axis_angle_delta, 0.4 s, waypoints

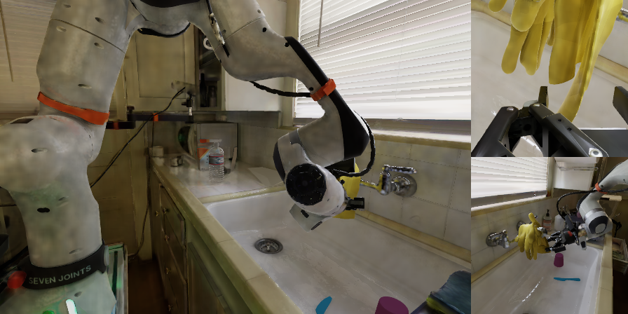R 653 -48 255, 79 45 -42, 55 -82 15, 67. Camera 108 -502 518, 42 89 -19, 91 -42 0

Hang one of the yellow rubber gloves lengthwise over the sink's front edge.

position: 1.4 0.3 -0.7; rotation: -0.91 0.30 -0.29 0.8; gripper: 6.8
